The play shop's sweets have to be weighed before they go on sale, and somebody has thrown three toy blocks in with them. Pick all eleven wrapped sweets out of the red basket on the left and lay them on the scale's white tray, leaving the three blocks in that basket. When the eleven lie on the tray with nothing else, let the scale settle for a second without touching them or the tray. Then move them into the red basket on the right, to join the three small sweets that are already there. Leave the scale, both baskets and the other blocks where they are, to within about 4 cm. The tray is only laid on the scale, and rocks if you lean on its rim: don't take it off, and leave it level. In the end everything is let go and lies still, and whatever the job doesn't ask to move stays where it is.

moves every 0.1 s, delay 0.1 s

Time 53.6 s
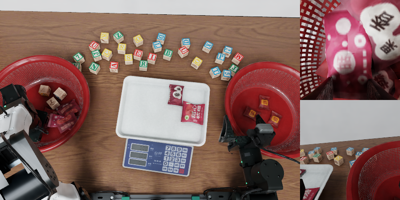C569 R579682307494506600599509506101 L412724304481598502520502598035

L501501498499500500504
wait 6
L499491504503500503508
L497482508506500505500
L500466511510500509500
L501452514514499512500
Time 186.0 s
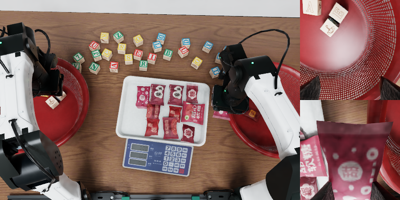C569 R570691314500600496598499482036 L433685323500600501600500501063

R578502505504489500500
R575515505504489499500
R551542503502489499500
R530564499500490499500
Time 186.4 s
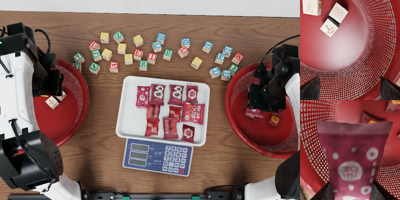C569 R597694317500600500599500483036 L433685323500600501600500501063

R511567495498491500500
R502559494498493500500
R502538496499496500500
R502523497
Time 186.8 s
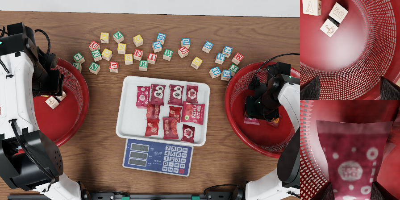C569 R601717317500600499599500490036 L433685323500600501600500501063

R503508500501498499514
R503501502502499499514
R503497502501499499509
R503497502
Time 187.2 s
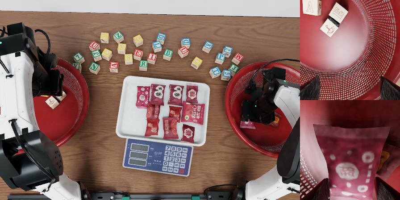C569 R601722316499600498600500490049 L433685323500600501600500501063

R503497502
R503497502
R503497502
R503497502
R502497502
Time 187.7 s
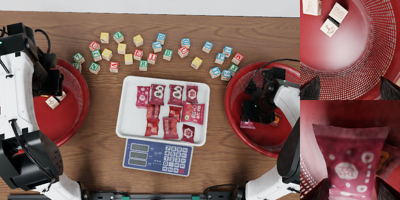C569 R601722316500600498600500491050 L433685323500600501600500501063

R502497503
R501497503
R501497503
R501497503
R501497503
R501497503
R500497503
R500497502
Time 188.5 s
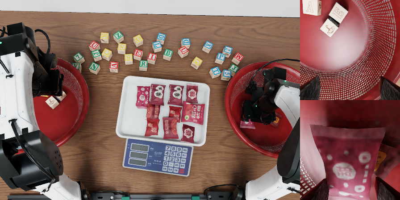C569 R601722316500600498600500491050 L433685323500600501600500501063

R500498501
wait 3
R500491501
R500482501
R500459502
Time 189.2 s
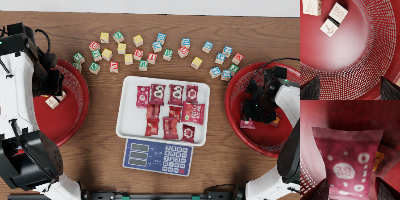C569 R601720316500600498600500491050 L433685323500600501600500501063

R500441503
R494428505504500499500
R487424504505500499500
R461445499504501499500
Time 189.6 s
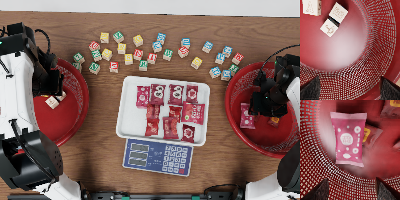C569 R601700315500600497600500491050 L433685323500600501600500501063

R438466497503502500500
R420488490500503501500
R418498488500507501500
R417503485499509501500
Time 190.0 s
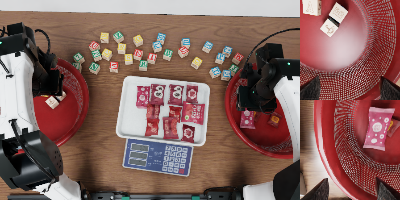C569 R581688315501600501600499497050 L433685323500600501600500501063

R417507481498511501500
R418510480497511501505
R418510481497512501505
R417511485497512500500
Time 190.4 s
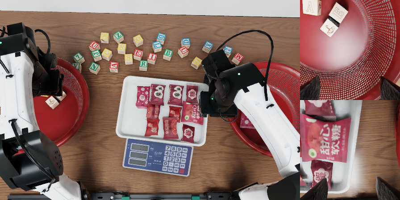C569 R553687309501600502600499497053 L433685323500600501600500501063

R415511487497512500500
R423511487497511500500
R431511487497510500500
R451510490497509499500
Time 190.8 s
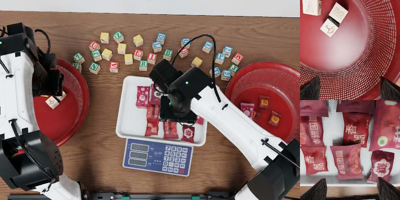C569 R526689306500600503600500493054 L433685323500600501600500501063

R466509491497508499500
R483509493497506498500
R491509495497504498500
R495509495497503498500
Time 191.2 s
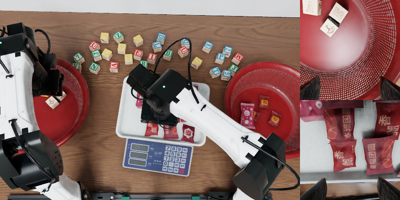C569 R516689305499600503599501488054 L433685323500600501600500501063

R496510495497502498500
R496510495497501498500
R496510495497500498500
R497509496497500498500
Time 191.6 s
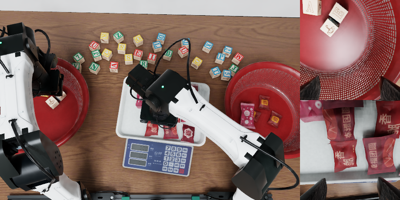C569 R515689305500600502599501486054 L433685323500600501600500501063

R498505497
R499502498
hold
hold
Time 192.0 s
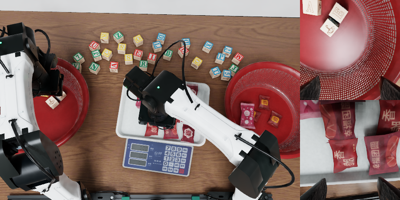C569 R515691304501600500599499486054 L433685323500600501600500501063

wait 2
R497507499500499500500
R493515499500498500500
R494529497499497500500
R497542497499497499500
R504541494497498497500
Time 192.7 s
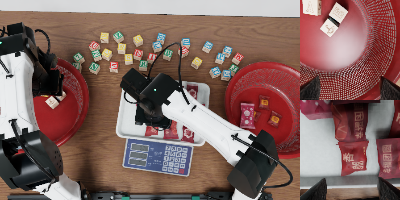C569 R511695304498600502599502487054 L433685323500600501600500501063

R507532494497498496500
R506522495498498497500
R505519496
R506518496498498497500
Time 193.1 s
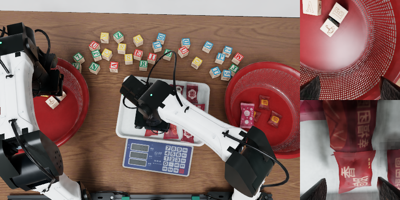C569 R511703304499600501599501488054 L433685323500600501600500501063

R506518496497499496500
R506515496498499497500
R505513497498499497500
R505510497498499498494
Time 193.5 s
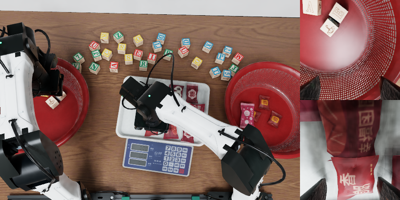C569 R511705304501600500599499488054 L433685323500600501600500501063

R505509497499499498494
R505508497499499498487
R505507497499499498487
R504506497499499499487
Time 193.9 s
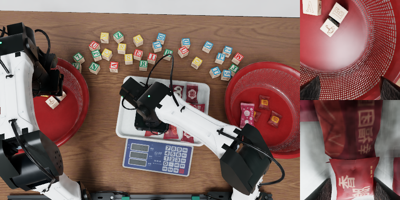C569 R512706304501600499599499488041 L433685323500600501600500501063

R504505498499499499487
R505505498499499498487
R505505498499499498487
R505505498499499498487
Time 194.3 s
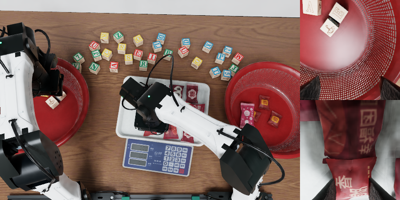C569 R511707304501600499599499488033 L433685323500600501600500501063

R505505498499499498494
R505505498499499498494
R505505498499499498494
R505505498499499498504
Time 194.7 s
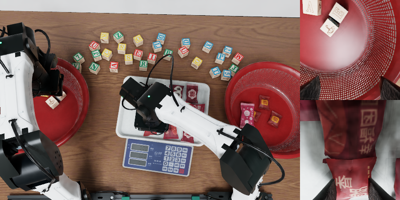C569 R511707304501600499599499489033 L433685323500600501600500501063

R505505498
R505505498
R505505498
R505505498
R505505498
R505505498
R503496500501500500500
R500488503503500503500
R505468495503500503500
R510448487503500502500
R534442491504500503500
R550444502506499507500
R570461511506499506500
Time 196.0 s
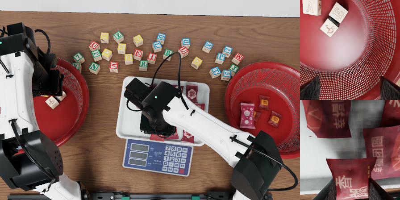C569 R518697299502600498599497489033 L433685323500600501600500501063

R584479513503499502500
R585489512501497501500
R585491511501495500500
R584490511502493501500
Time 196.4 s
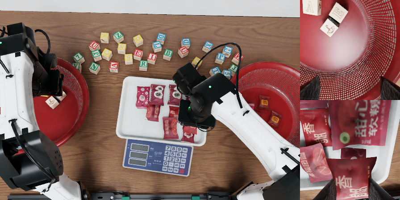C569 R545691304500600499599500484033 L433685323500600501600500501063

R583490511502492501500
R583490510502491501500
R583491509502491500500
R583491509502491500500
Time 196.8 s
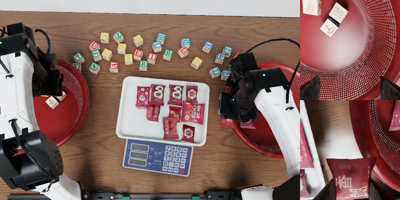C569 R574690309500600499598500482033 L433685323500600501600500501063

R583491510502490500500
R579504514502490499500
R576517515503490499500
R553541512503491498500
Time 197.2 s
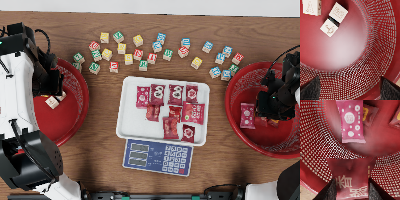C569 R601693311498600497598501483033 L433685323500600501600500501063

R533559508502492498500
R512563497499494499500
R503560493497496501500
R503540494
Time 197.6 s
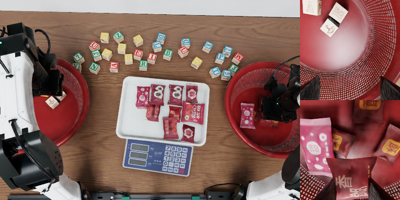C569 R612712314500600500599500489033 L433685323500600501600500501063

R504525496
R504510498500501499514
R505502499500501499514
R505499499500501499509
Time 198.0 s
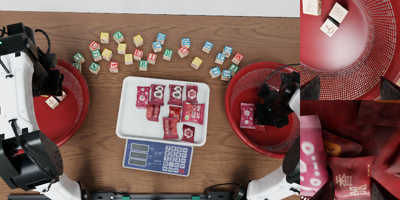C569 R611721313499600499600501491042 L433685323500600501600500501063

R505499500
R505499500
R505499500
R505499500
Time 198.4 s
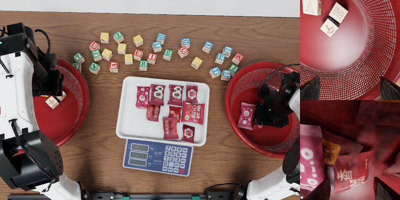C569 R611721313499600499600501491046 L433685323500600501600500501063

R504499501
R503499501
R502499502
R501499502
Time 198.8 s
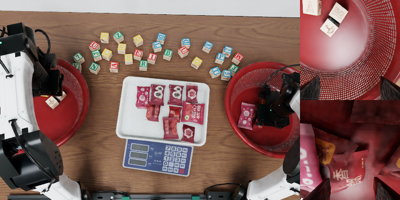C569 R612722313500600498599500490046 L433685323500600501600500501063

R501499502
R501498502
R501498502
R501499502
R501499502
R500499502
R500499502
R500499502
R500499502
R500499502
R500499502
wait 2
R500491501
R500484500
R500462501
R499443499
R495425503504499499500
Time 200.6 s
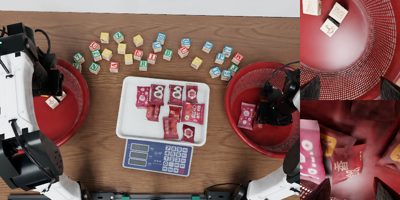C569 R612716312498600495599501490046 L433685323500600501600500501063

R491416504506499498500
R466435499506498498500
R443455496505497498500
R423478489502497500507
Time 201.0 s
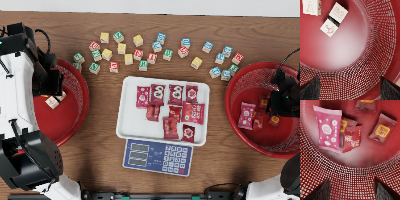C569 R607693313500600498600500493046 L433685323500600501600500501063

R420491485501500500507
R419501480499502501507
R419506476498504501500
R420506475497505501505
